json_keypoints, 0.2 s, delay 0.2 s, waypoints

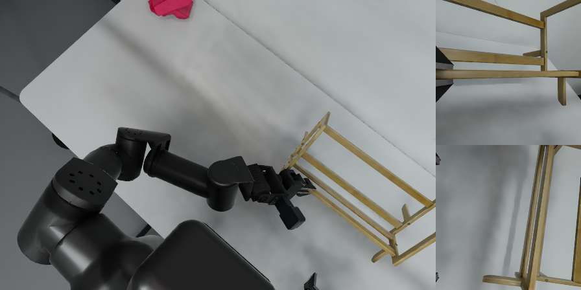R 246 -330 144, 77 22 -60, 27 -96 -1, 107. L 401 -110 183, 53 -62 -57, -74 -2 -67, 11. Camera 174 48 1052, 17 15 -98, 66 -75 0
{"right": {"points": [153.6, -356.6, 215.3, 229.2, -269.1, 144.4, 263.3, -391.0, 143.4]}, "left": {"points": [337.1, -35.3, 251.9, 389.3, -110.5, 172.7, 412.6, -110.0, 193.7]}}

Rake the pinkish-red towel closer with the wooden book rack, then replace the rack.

{"left": {"points": [320.9, 14.5, 262.2, 390.8, -47.9, 186.5, 405.4, -44.6, 199.9]}}
